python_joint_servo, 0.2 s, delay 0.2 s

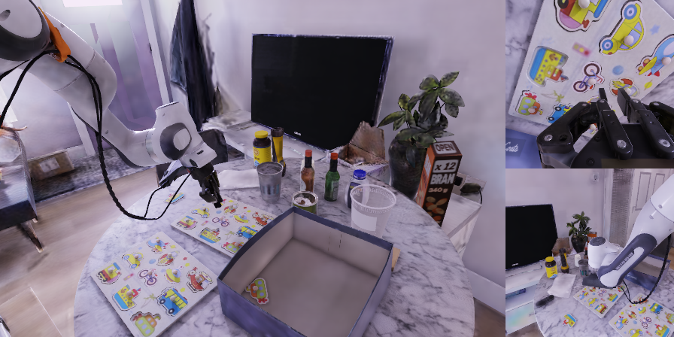R joints 44 48 -26 -104 6 154 76, 643 180 64, 18 -21 -96, 82 57 3, 23. Camera 147 -421 599, 66 58 -48, 64 -77 -6
arm.servo_j([0.768, 0.838, -0.461, -1.812, 0.103, 2.688, 1.330])
arm.gripper.move(0.023)

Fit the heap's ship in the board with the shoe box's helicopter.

arm.servo_j([0.710, 0.913, -0.296, -1.490, 0.097, 2.402, 1.125])
